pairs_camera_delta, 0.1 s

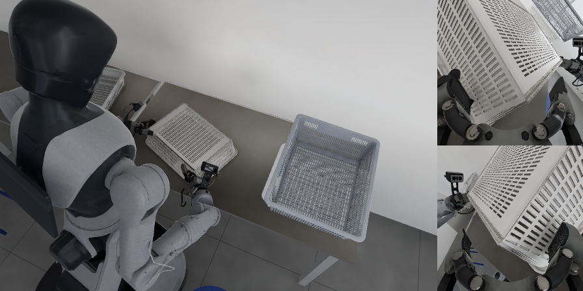R -105 98 1303, -22 -68 70, 78 31 55, 121. L -298 -75 1418, 98 12 13, 9 28 -96, 121. Camera 1215, 0 -57 -82

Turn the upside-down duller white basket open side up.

R: position x=-7 y=-9 z=-7 rotation rx=-1.5 ry=-2.3 rz=+0.2 | L: position x=+1 y=+1 z=-11 rotation rx=-2.0 ry=-0.3 rz=+1.5
